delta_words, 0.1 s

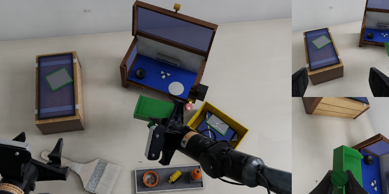R 20 794 320, -59 56 59, 22 -59 78, 15. L -223 668 227, 13 47 87, 99 3 -17, 77. Camera 950, 0 89 45, 100 0 0

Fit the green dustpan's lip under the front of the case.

R left 12 down 24 away 17 tipaway 2 cw 2 close 15 L right 0 tipaway 0 open 1
